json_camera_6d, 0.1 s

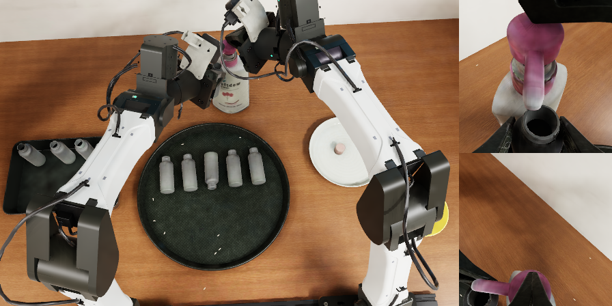R 3 -226 766, -70 -27 66, 57 -77 29, 0. L -30 -168 806, 56 -39 73, 78 55 -30, 31. Camera 891, -2 -37 -93
{"right": {"position": [0.003, -0.226, 0.766], "rotation": [-0.431, -0.582, -0.689, 0.571, -0.768, 0.291], "gripper": 0.000}, "left": {"position": [-0.030, -0.168, 0.806], "rotation": [0.290, -0.736, -0.612, 0.776, 0.555, -0.299], "gripper": 0.031}}

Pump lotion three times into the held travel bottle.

{"right": {"position": [0.010, -0.203, 0.813], "rotation": [-0.465, -0.639, -0.613, 0.589, -0.740, 0.325], "gripper": 0.000}, "left": {"position": [-0.030, -0.168, 0.806], "rotation": [0.291, -0.733, -0.614, 0.776, 0.557, -0.297], "gripper": 0.000}}
